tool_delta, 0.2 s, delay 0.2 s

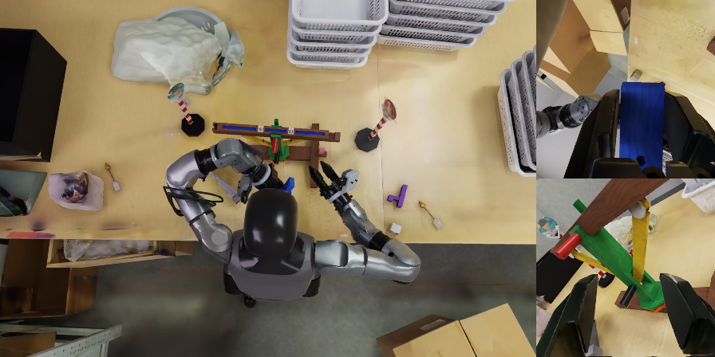R 140 1151 287, -55 4 83, 66 64 41, 47. L 40 1129 207, 60 71 -37, 0 46 89, 30. Camera 1340, 0 98 22, 100 0 0

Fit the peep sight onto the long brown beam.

R499463479549479493501 L499500500500500500470
